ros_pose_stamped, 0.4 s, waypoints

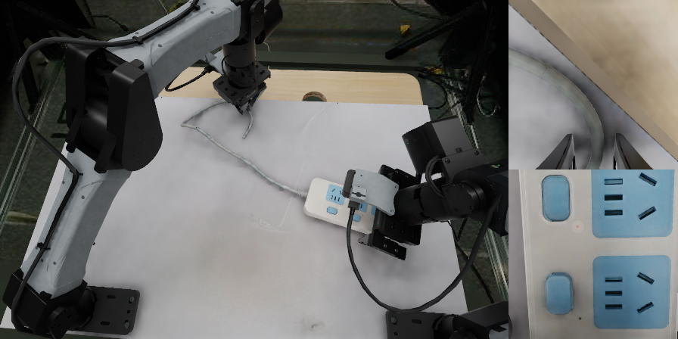R 189 -193 25, 6 31 -95, 97 -25 -3, 98. L 426 59 13, -5 -1 -100, 74 -68 -3, 25. Camera 53 -5 558, 37 6 -93, 7 -100 -3
right_pose: {position: {x: 0.1894, y: -0.1926, z: 0.0254}, orientation: {x: -0.782, y: -0.602, z: -0.119, w: 0.109}}
right_gripper: {position: 0.0982}
left_pose: {position: {x: 0.4259, y: 0.0592, z: 0.0128}, orientation: {x: -0.915, y: -0.402, z: 0.023, w: 0.007}}
left_gripper: {position: 0.0254}

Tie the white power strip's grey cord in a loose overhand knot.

right_pose: {position: {x: 0.1933, y: -0.1924, z: 0.0211}, orientation: {x: -0.781, y: -0.603, z: -0.125, w: 0.107}}
left_pose: {position: {x: 0.4308, y: 0.0601, z: 0.0116}, orientation: {x: -0.915, y: -0.403, z: 0.008, w: 0.006}}
left_gripper: {position: 0.0251}
